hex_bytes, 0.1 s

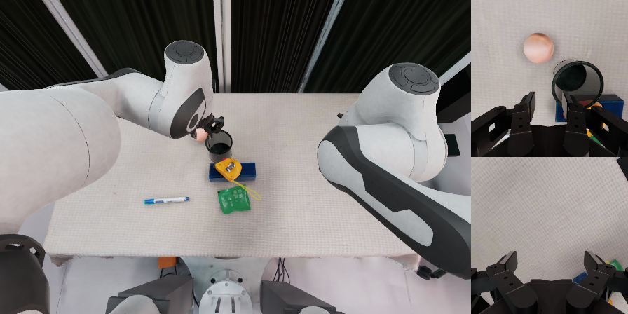R 268 620 240, 2 100 1, -59 2 -81, 85. L -86 687 335, -1 100 -2, 100 1 1, 35. Camera 840, 2 93 36, 100 -2 0

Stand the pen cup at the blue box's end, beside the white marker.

86F8067E18018027F00008038087FD800800800969
